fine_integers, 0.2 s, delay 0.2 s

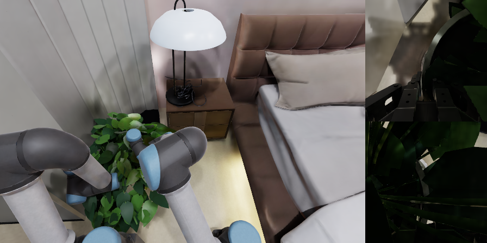R 474 242 193, 3 14 -99, 41 -90 -11, 13. L 379 460 191, 27 2 -96, 41 -91 10, 13. Camera -105 -23 1187, 68 -3 -73, -4 -100 0
47427,24227,19284,-29445,-6358,-906,1282,37932,45989,19103,29944,6704,4191,1297

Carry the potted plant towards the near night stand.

47737,24231,20947,-29427,-6333,-1031,0,37954,46034,20532,29932,6706,4255,0
